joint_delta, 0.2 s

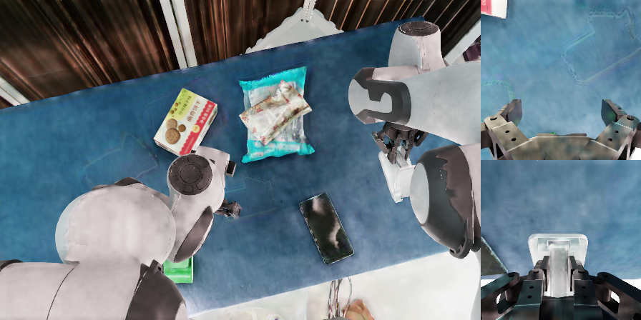R joints -7 48 -7 -107 -2 126 -58, 459 -390 122, -50 -1 -86, 3 -100 0, 19. L joints -14 38 -6 -135 18 172 -54, 432 51 123, -1 -2 -100, -48 -88 2, 85. Camera 252 17 1245, 23 -5 -97, -21 -98 0

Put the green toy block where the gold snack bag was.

R500500500500500500500481 L468465544407482568440501
